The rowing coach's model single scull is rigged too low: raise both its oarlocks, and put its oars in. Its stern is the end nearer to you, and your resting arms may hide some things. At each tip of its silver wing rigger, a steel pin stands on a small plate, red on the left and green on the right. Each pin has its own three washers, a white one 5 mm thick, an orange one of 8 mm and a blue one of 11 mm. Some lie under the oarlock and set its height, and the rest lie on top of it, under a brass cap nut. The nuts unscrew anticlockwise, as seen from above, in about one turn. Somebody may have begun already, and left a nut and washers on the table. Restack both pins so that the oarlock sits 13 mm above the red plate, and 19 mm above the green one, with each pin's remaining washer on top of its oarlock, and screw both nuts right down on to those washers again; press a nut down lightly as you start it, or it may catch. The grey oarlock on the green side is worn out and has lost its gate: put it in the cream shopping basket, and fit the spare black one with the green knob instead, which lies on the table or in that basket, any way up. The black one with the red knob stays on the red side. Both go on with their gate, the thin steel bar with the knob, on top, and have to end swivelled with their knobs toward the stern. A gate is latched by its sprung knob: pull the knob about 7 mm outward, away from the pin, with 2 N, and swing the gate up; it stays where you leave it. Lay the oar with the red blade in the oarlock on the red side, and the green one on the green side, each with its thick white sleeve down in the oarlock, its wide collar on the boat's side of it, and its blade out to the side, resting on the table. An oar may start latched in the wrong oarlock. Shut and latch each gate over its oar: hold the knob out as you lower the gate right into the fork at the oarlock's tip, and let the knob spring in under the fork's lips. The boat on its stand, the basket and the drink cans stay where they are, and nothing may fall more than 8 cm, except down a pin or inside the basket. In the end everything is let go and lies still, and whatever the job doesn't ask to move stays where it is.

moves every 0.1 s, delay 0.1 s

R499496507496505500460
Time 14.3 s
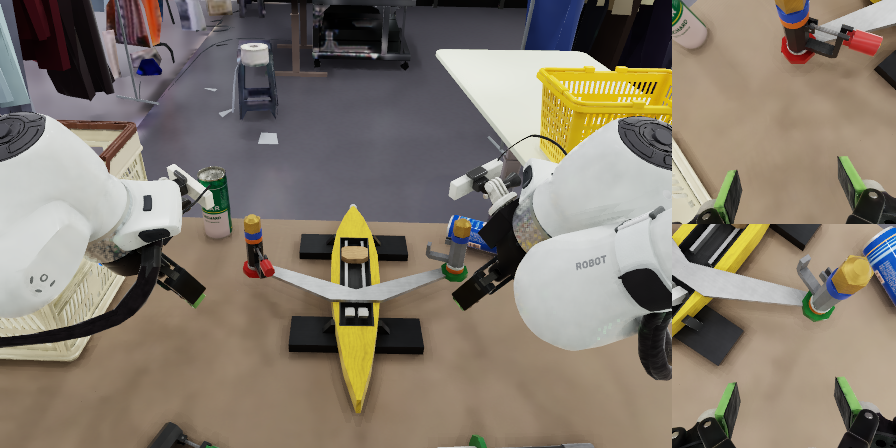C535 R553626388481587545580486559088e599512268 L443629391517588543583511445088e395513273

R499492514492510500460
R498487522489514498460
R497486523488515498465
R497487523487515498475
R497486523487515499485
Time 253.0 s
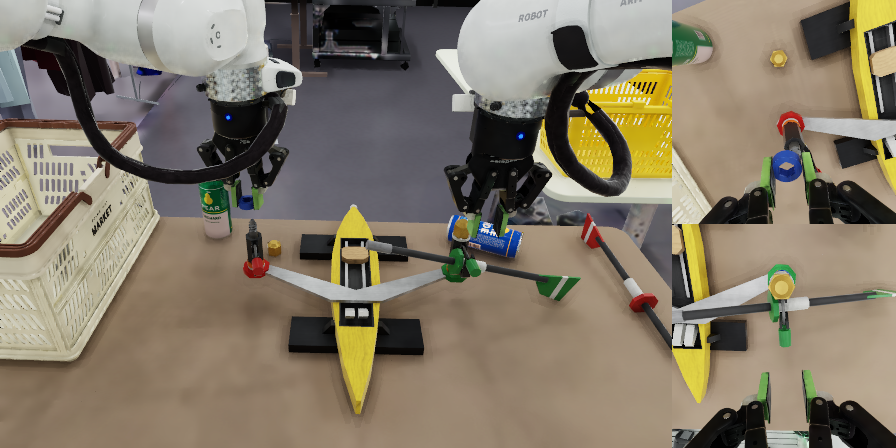C535 R553604392499600499600501508033e594513282 L466609417501600499598499479027e412524311

L503504495500499500490
L503505496
L503504495
L503504495
L502502497
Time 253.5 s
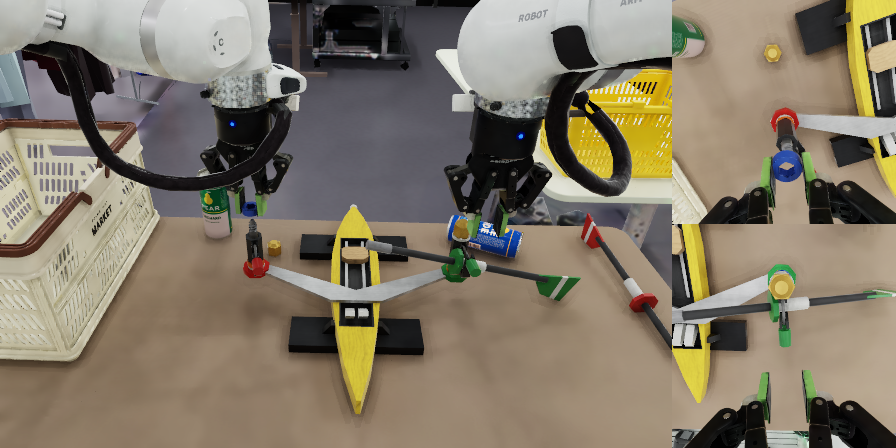C535 R553604392499600499600501508033e594513282 L467611415501600499598499479027e412524310

hold
hold
hold
L498503499500499501490
L498508499
L498508499
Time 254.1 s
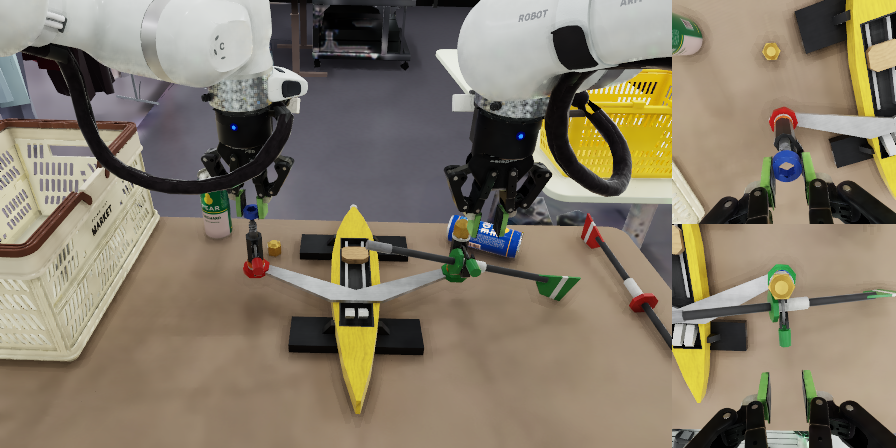C535 R553604392499600499600501508033e594513282 L467613414500600498598500480027e412524310

L500506499501492500490
L499505498501484500490
L498505498501481500490
L497504500501481501490
L500502500500482501490
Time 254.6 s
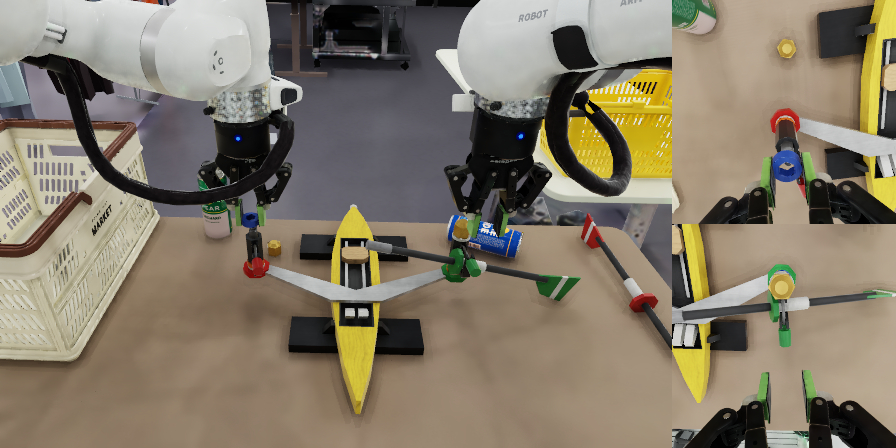C535 R553604392499600499600501508033e594513282 L467615414500600500600500506027e412523309

L503502499500482501490
L501503502500481500490
L499503504500481500490
L499504504500482500490
L502503501500482501490
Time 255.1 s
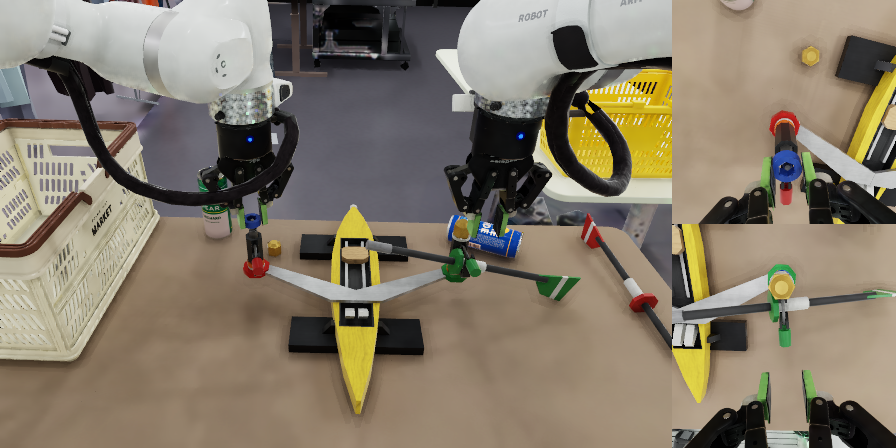C535 R553604392499600499600501508033e594513282 L467616414501600500592500540027e413524309

L501504500500490501490
L499505500
L498507500
L499508501
L499509500
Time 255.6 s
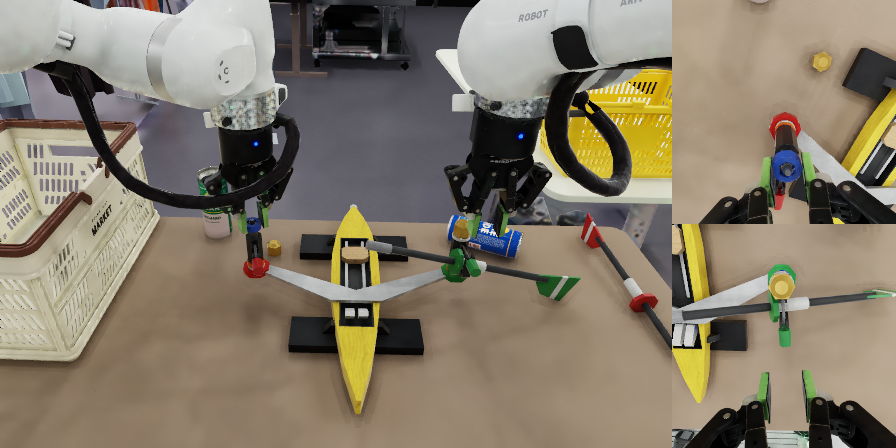C535 R553604392499600499600501508033e594513282 L467618414500600500588500548027e413524310

L499509500
L499506500
L499503500
hold
hold
